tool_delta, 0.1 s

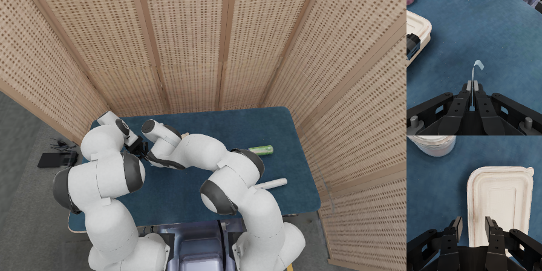R -169 1023 453, 21 97 11, 88 -24 41, 35. L -318 1009 388, 46 82 -34, -59 0 -81, 2. Camera 1108, 0 88 47, 100 0 0

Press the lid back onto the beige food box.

R484514466499498498499 L515461509500500500498
